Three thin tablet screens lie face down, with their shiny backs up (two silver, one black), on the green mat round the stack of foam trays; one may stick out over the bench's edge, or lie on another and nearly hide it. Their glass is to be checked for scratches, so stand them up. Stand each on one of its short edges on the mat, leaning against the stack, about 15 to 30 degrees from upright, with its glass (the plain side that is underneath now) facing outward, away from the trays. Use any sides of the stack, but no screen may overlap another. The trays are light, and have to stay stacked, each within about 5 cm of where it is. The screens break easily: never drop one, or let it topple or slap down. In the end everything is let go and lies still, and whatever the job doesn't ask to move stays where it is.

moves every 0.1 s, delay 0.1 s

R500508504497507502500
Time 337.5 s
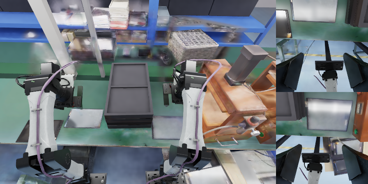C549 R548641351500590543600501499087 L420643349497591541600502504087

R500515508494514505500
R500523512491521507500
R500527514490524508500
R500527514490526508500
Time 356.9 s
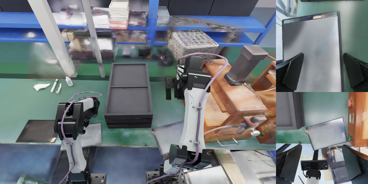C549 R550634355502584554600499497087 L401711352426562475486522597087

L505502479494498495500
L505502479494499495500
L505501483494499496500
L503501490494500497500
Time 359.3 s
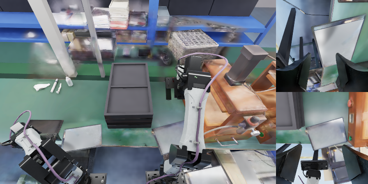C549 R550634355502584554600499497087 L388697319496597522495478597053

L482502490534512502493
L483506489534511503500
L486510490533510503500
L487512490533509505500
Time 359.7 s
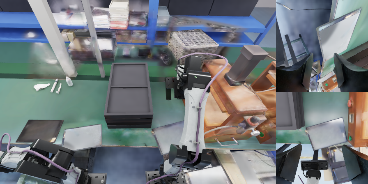C549 R550634355502584554600499497087 L386700311507587550493451587045

L490513493533507506500
L493513495532505507500
L494508500524504508500
L495506503522503508500
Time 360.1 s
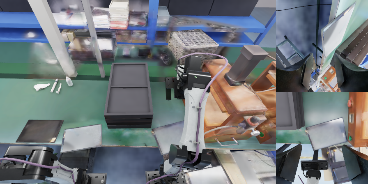C549 R550634355502584554600499497087 L386706307512568572492428569045

L496505504521502507500
L498508503521500504500
L500506504519499503500
L500503505516499504500
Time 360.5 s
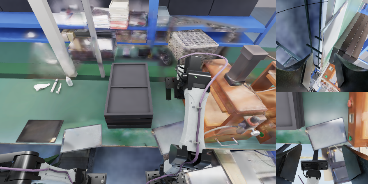C549 R550634355502584554600499497087 L388709307513554583494417555045

L499501506514498503500
L499502506514497502500
L500503505513497501500
L500502504511497501500
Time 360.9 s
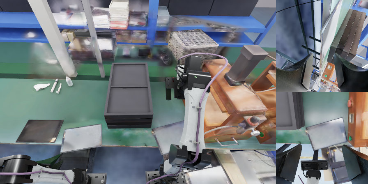C549 R550634355502584554600499497087 L389710308513543589494411544045

L497500503508497502500
L496498502506497502500
L495498501504497501500
L496499501504497500500
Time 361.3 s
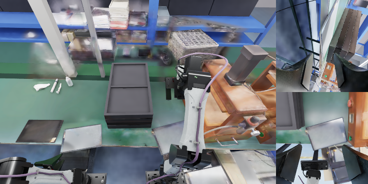C549 R550634355502584554600499497087 L390711309512539591495408539045

L496499500503497500500
L496499500503497499500
L497499500502498500500
L497500500
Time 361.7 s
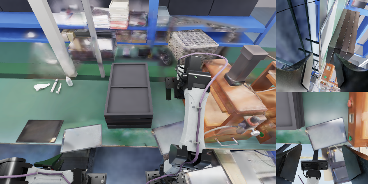C549 R550634355502584554600499497087 L390711309511537592494407537045

L498500500
hold
hold
hold
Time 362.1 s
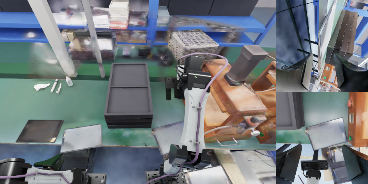C549 R550634355502584554600499497087 L390710309510536593494407536045

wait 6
L500504510500499500500
L502507521500498500500
L503511530500497500500
L501511535499497502500
L489511534500496505500
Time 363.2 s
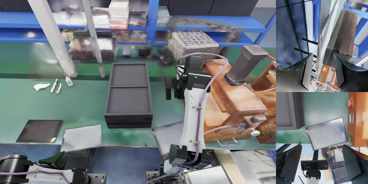C549 R550634355502584554600499497087 L393713315512535593489408537045

L481510534500496507500
L477509531501496507500
L477505528502496508500
L478497520502496508500
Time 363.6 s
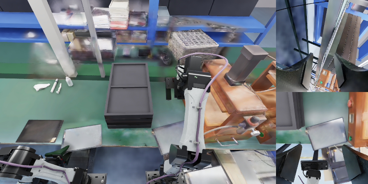C549 R550634355502584554600499497087 L393718324511538592487409539045

L483492514502497507500
L487483509502498507495
L492477508502500507495
L494473507502500507484
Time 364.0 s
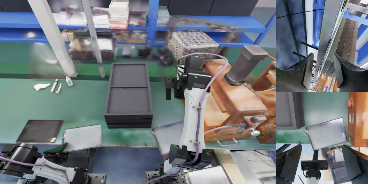C549 R550634355502584554600499497087 L389717327507537593487408538042

L497473507501501505486
L500475508501501502476
L501476509501501501483
L500482508501501501485
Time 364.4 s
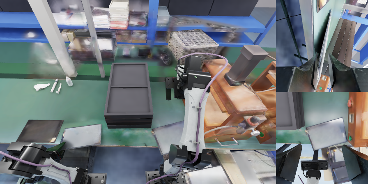C549 R550634355502584554600499497087 L388710329505537593491408537016

L500488507500501502494
L499492505
L499495505500501503500
L499495504500501503500
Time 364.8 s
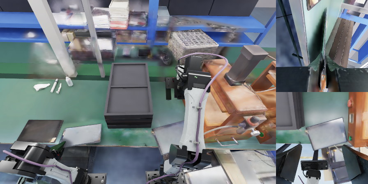C549 R550634355502584554600499497087 L388707329506536593490407536005

L499495504500501503500
L498493504500501503496
L498491502
L497480501
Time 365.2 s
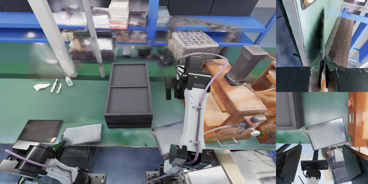C549 R550634355502584554600499497087 L389706330507536593492407536003

L497469500
L497459501
L497455501
L500470500500499497498
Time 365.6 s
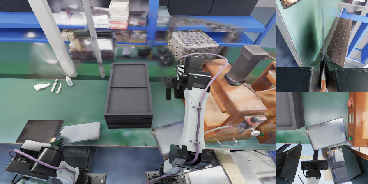C549 R550634355502584554600499497087 L388697330505537593496407537003

L502484500500499495498
L502495500500500495498
L500497500
L498496501
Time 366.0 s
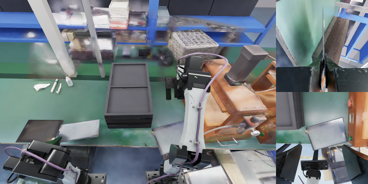C549 R550634355502584554600499497087 L388692330505537593492408538003

L496496501
L496496501
L497497501
hold
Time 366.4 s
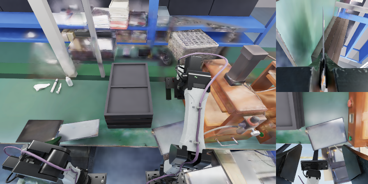C549 R550634355502584554600499497087 L388691330505537593492408538003

hold
hold
L492485503502501505498
L485470506504502511498
L479453511504503518498
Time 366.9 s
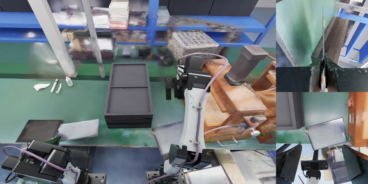C549 R550634355502584554600499497087 L386690331505537593494407537003

L479443515505505522498
L484438520504506524498
L487440524502507524498
L494445528500507523498
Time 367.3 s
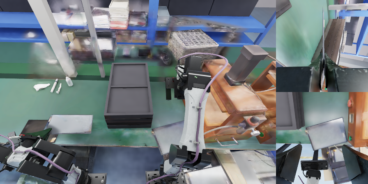C549 R550634355502584554600499497087 L379673337503534594518407532003

L497450531498506524498
L503457533497504526498
L506461535497503527498
L509467533498501527498
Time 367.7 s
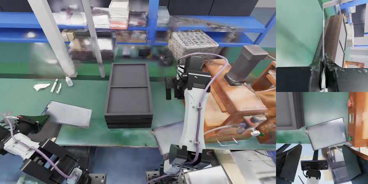C549 R550634355502584554600499497087 L381657348508534594541413528003

L508470532499500527498
L504476525500498525498
L503474526502497527498
L503473528504497529498
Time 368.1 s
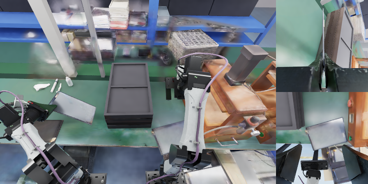C549 R550634355502584554600499497087 L389651359510539592557422526003

L502471527505497529498
L502467529507497531498
L501464531509497532498
L500464530510497531498
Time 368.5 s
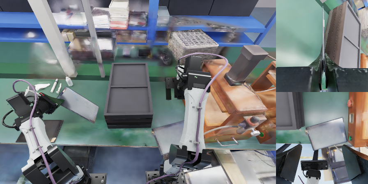C549 R550634355502584554600499497087 L398650368510543590570433524003

L500463532512496531498
L499463534513495532498
L498464534513495530498
L498464536514495531498
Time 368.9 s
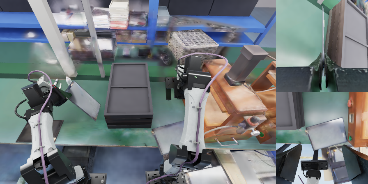C549 R550634355502584554600499497087 L407647376508543590583447517003

L498465540514494531498
L497468539514494529498
L499468540515494529498
L499466540516493529498
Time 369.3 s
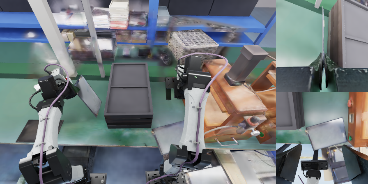C549 R550634355502584554600499497087 L416646385506542591593464510003

L500464540517493528498
L503463541518493528498
L504464541518493528498
L505464541519493527498
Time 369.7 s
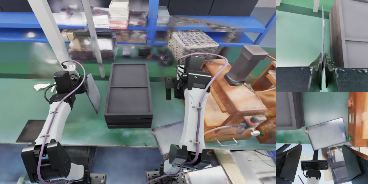C549 R550634355502584554600499497087 L426647395503541591599486503003

L507466540519493526498
L507467538519492525498
L509467538519492524498
L499463530519491518498
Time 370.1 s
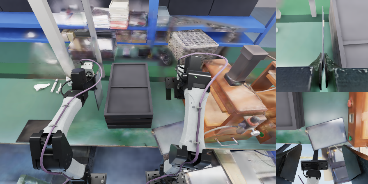C549 R550634355502584554600499497087 L436650403501540592600503498003

L498465528518491517498
L498466526518490515498
L501468528518491515498
L501469524517492512498
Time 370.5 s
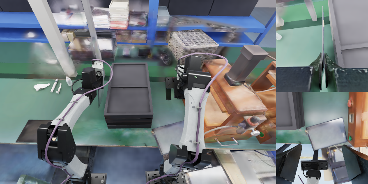C549 R550634355502584554600499497087 L442653408498538593599516496003

L497468521517492511498
L492465519517491509498
L492464519517491508498
L493464518517491507498
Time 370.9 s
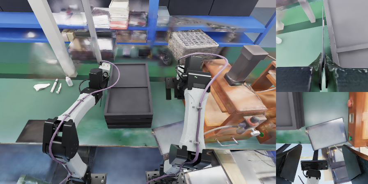C549 R550634355502584554600499497087 L447656411497538593597523494003

L492465517517491507498
L492466516516492506498
L492466516516492506498
L492466516516492506498
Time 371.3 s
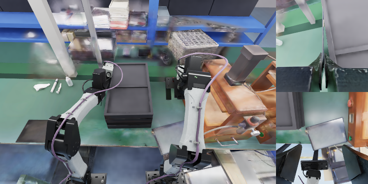C549 R550634355502584554600499497087 L450657413496537593596527494003

L491465515516492505498
L489464514516492504498
L486462513516491503498
L486462512516491503498
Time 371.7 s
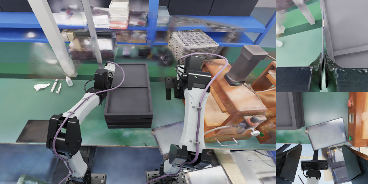C549 R550634355502584554600499497087 L451658413496537593596529493003

L486462512516492503498
L487463512516492503498
L488465511515493502498
L490470509513494501498
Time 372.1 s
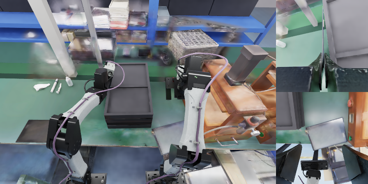C549 R550634355502584554600499497087 L450655415493533594595531497003

L493477507510495500498
L496484505507497500498
L498489503505498499498
L500494502503500499498
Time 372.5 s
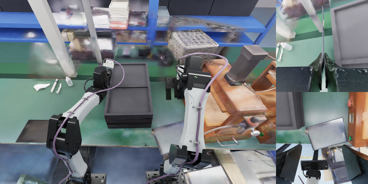C549 R550634355502584554600499497087 L448650416488525596595532504003

L501499501
hold
L501503500
L501503499
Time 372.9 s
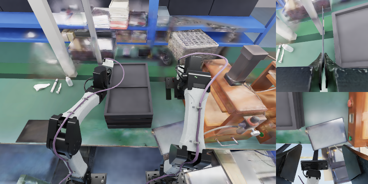C549 R550634355502584554600499497087 L447648417487522597595532505003

L501503499
L501503499
L501504500
L501503499
L501503499
L500503499
L502512499499500501498
L504522500
L506531500499500503498
L508538500498500503498
L508537500499500503498
